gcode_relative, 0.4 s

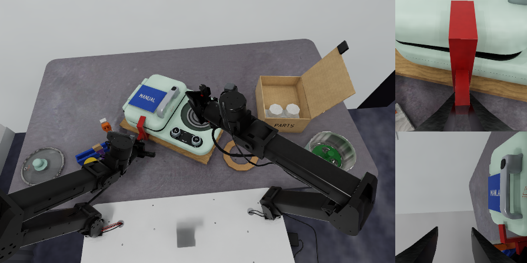R 292 -52 305, 75 63 -22, -15 -17 -97, 34. L 281 145 86, 79 -25 -57, -31 -95 -1, 12. Camera -146 -44 865, 50 -3 -87, -9 -100 -1

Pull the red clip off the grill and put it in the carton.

T1 G91 G1 X0.5 Y0.4 Z0.5 A0.0 B0.0 C0.0 S33.7
T2 G91 G1 X-32.1 Y10.2 Z5.1 A0.2 B-0.2 C1.1 S0.0
